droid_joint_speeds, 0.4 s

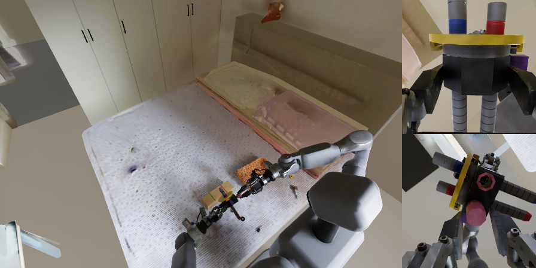R joints 63 25 -103 130 -155 -17 8, 342 56 502, 14 95 -29, -50 -19 -84, 32. L joints -19 -24 92 -95 -121 6 82, 359 122 463, 2 -92 39, -53 32 78, 64. Camera 41 520 1495, 56 -40 -73, -58 -81 0

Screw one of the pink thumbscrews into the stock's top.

[0.00, 0.00, 0.00, 0.01, 0.03, 0.02, 0.01, 0.99, 0.00, 0.00, 0.00, 0.00, 0.00, 0.00, 0.00, 0.50]
